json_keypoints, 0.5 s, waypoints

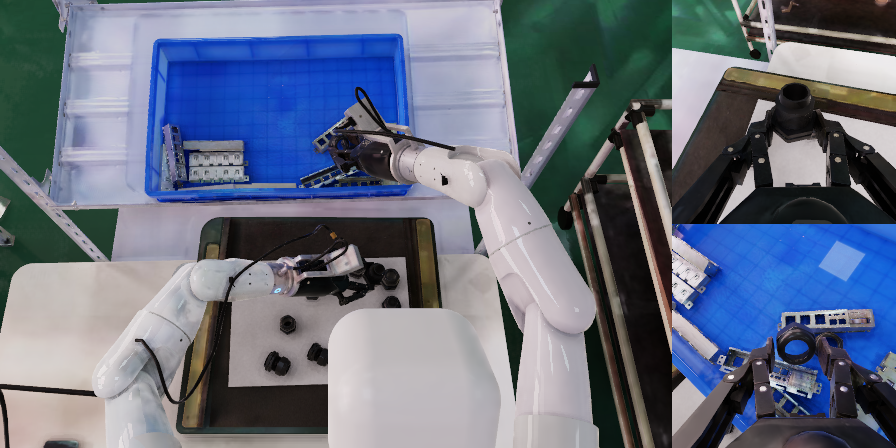R 715 18 396, 55 48 -68, 65 -76 -1, 41. L 507 -49 208, 27 -73 -63, -95 -30 -6, 40. Camera 69 30 1441, 41 0 -91, 0 -100 0
{"right": {"points": [648.4, -38.8, 477.9, 695.2, 41.6, 396.3, 734.4, -4.8, 395.7]}, "left": {"points": [474.6, 38.2, 283.8, 478.0, -58.1, 206.2, 535.1, -40.3, 209.7]}}

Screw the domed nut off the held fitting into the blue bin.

{"right": {"points": [663.4, -26.8, 428.7, 727.0, 38.2, 349.8, 739.6, 22.7, 349.7]}, "left": {"points": [472.2, 38.8, 281.2, 497.4, -52.3, 206.6, 516.2, -45.3, 207.0]}}
